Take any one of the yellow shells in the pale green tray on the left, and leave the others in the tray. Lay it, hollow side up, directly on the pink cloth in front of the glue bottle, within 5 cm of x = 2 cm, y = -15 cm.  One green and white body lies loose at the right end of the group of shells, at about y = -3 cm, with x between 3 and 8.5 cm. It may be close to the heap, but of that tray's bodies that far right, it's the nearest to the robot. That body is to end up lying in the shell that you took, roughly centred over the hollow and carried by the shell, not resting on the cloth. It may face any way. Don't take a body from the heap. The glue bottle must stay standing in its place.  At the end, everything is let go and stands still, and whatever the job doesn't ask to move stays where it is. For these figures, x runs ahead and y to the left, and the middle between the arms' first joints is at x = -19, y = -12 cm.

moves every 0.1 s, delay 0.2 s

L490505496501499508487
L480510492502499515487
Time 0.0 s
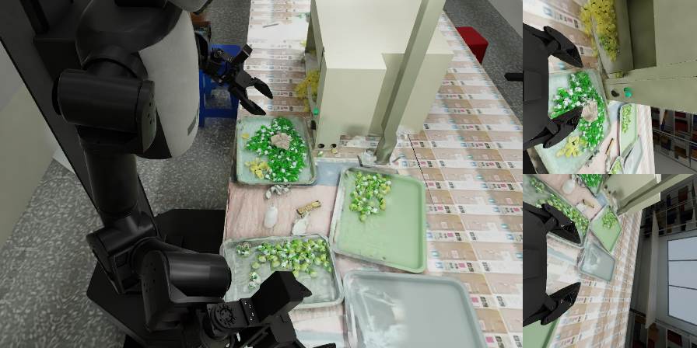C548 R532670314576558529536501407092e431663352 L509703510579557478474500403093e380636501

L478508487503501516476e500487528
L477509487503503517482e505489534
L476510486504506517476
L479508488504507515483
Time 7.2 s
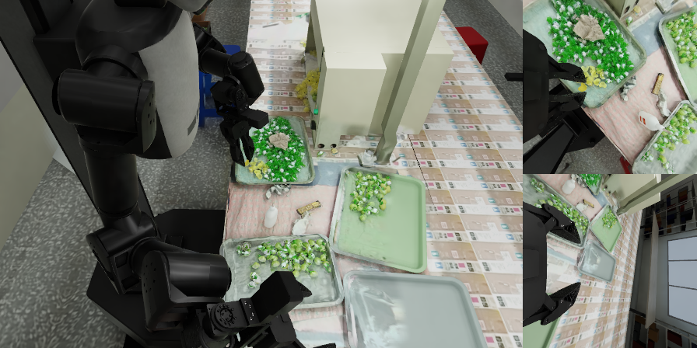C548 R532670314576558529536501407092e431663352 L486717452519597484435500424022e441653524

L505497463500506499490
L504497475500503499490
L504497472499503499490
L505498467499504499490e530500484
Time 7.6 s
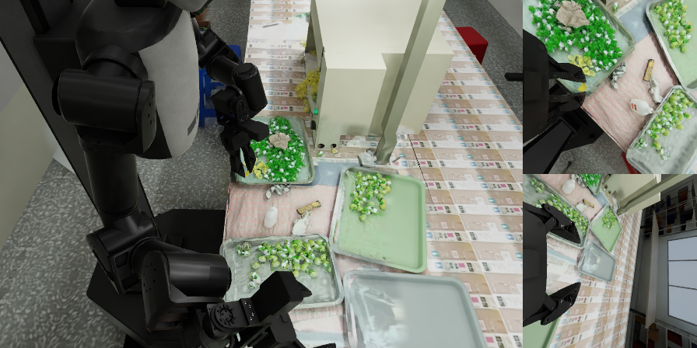C548 R532670314576558529536501407092e431663352 L488717441518597483431500428022e452655519

L504497460498505500490e537498481
L506497477500503499490
L504503479500503499490
L504508478500503499490e519497488
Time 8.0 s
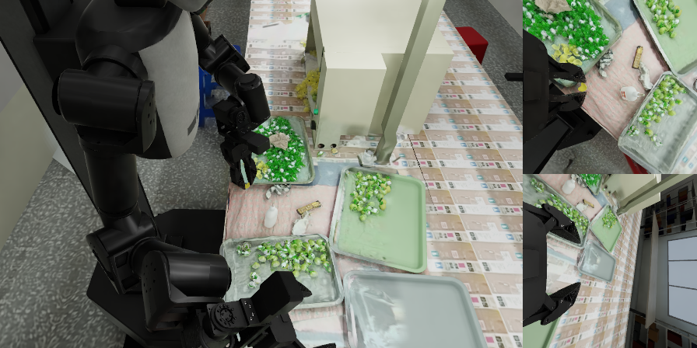C548 R532670314576558529536501407092e431663352 L489717429517597482427500432022e461656513

L503507478499503500490e522495490
L505505484
L504502489500501499490
L502503493
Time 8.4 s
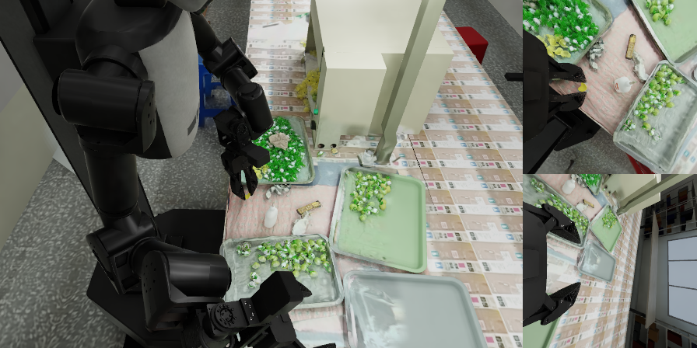C548 R532670314576558529536501407092e431663352 L489721422517597481424500435022e466655508

L503505495499501499490e510495501
L502505496e510494502
L504504499500501499490
L503503498
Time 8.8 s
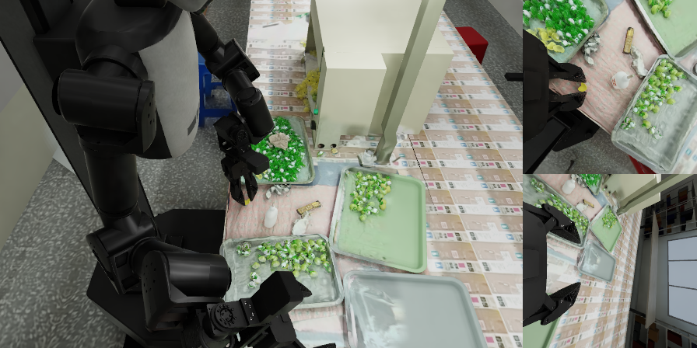C548 R532670314576558529536501407092e431663352 L489724420516597480423500436022e468655507

L504503498
L503503497
L503502498
L502500498
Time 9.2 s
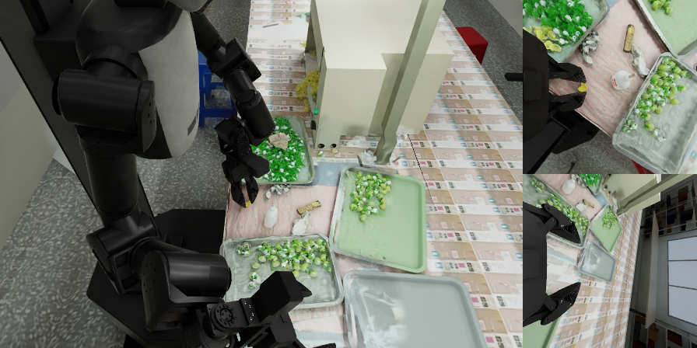C548 R532670314576558529536501407092e431663352 L490727420516597481423501437022e469654507

L501499498
L501499498
L501499498
L501499498
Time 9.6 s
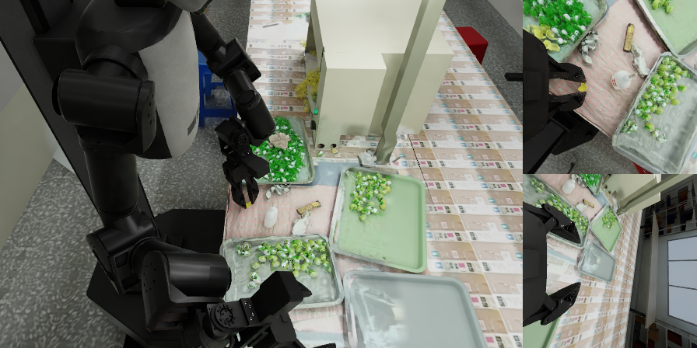C548 R532670314576558529536501407092e431663352 L490727420517597480422501437022e469654507

L501499499
L501499499
L501499499
L501499499
L501499499
L501499499
L501499499
L501499499
L501498499500500500514
L501498499500500500506
L502492499
L502486498
L505479503500495500500
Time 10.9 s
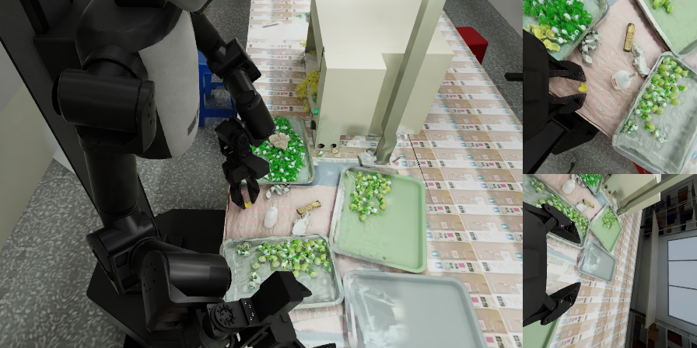C548 R532670314576558529536501407092e431663352 L489727420516597481423500437029e469654507

L507474508500491500500
L512480519500487501488
L514487528501485502488e503487527
L511494522501490501490e508486522
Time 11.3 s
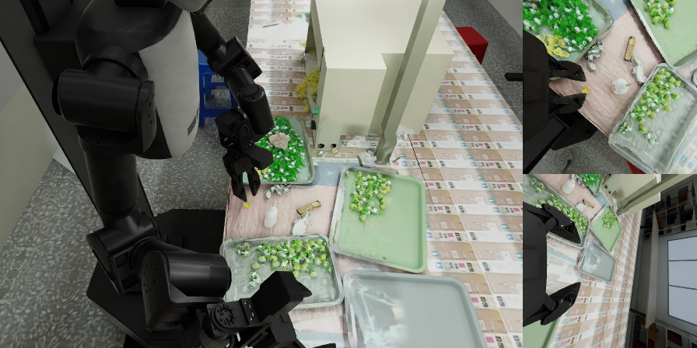C548 R532670314576558529536501407092e431663352 L491719424517597483430500428026e469653510

L512496523501491500500
L511498527501488501500
L511498522502490500500
L508498518501491501500e504488516
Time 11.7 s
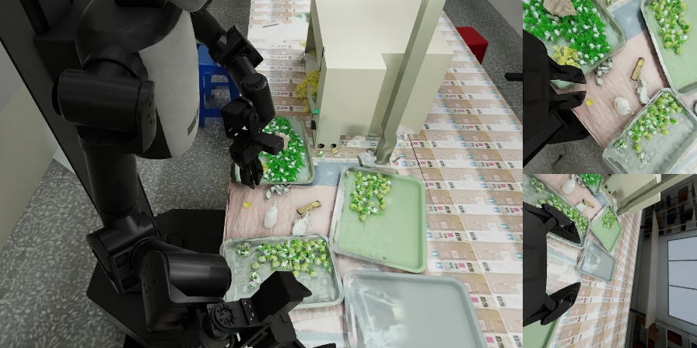C548 R532670314576558529536501407092e431663352 L496717435517598488444500417017e470649518

L508498517500491502500e505485518
L510498520501493500500
L507498514500494500500
L504498508500496500500
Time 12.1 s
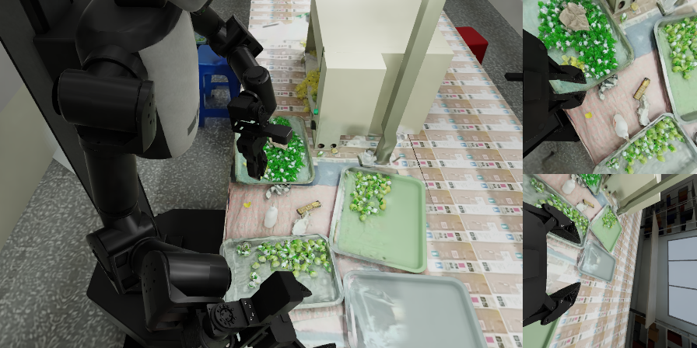C548 R532670314576558529536501407092e431663352 L499718442517598492454500411017e469645524

L503498506500497501500e506491507
L503498506500497501500e507489508
L505498508501497500500
L503498506500497500500
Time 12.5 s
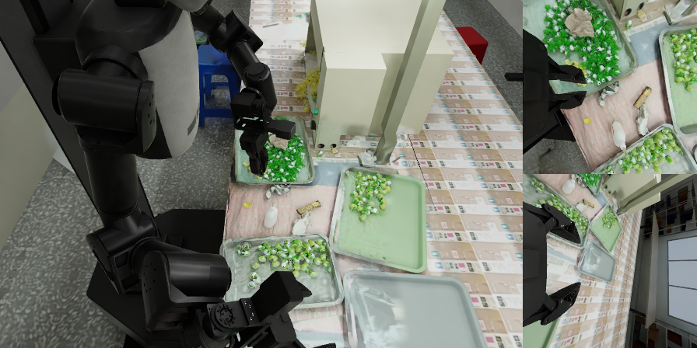C548 R532670314576558529536501407092e431663352 L501718446516598493460500408017e469642528

L503498505500497500500
L503498506500497500500
L502498504e506490506
L502498502e507491505
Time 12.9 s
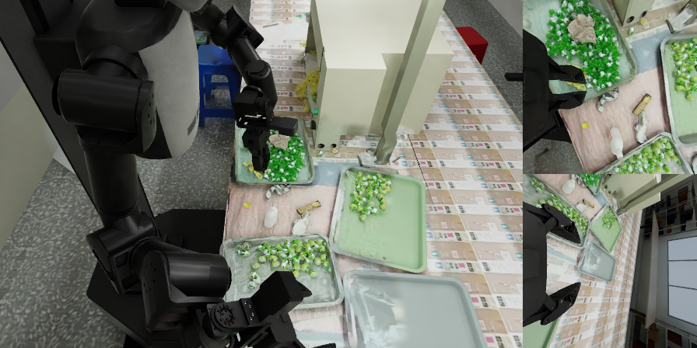C548 R532670314576558529536501407092e431663352 L502718449516598494464501407016e470640530

L501497501
L500498499
L500498498
L500498499
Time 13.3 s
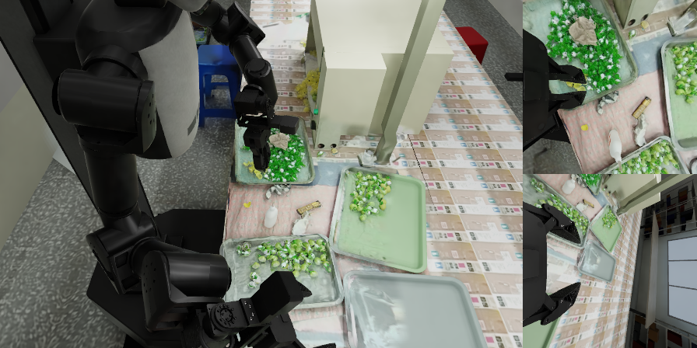C548 R532670314576558529536501407092e431663352 L502717449516598494464501407016e471639531

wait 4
L501506499
L501511499
L500513500
L498509500
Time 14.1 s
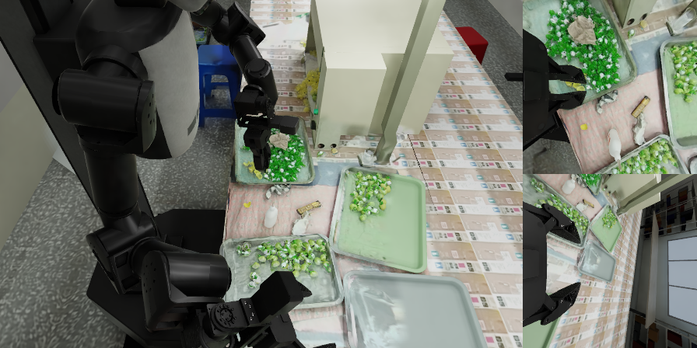C548 R532670314576558529536501407092e431663352 L503719449517598494464500407016e471639530

L499507500
L499508500e504497500
L499509500e505497500
L501507501
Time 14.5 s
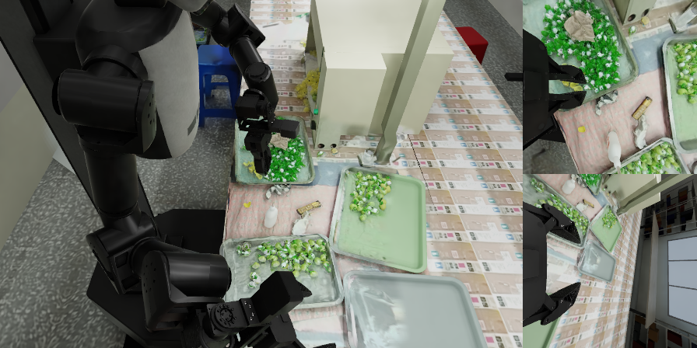C548 R532670314576558529536501407092e431663352 L503722448516598493464500407017e471639530

L501507501
L501505500
L500505500
L500503500500499500492
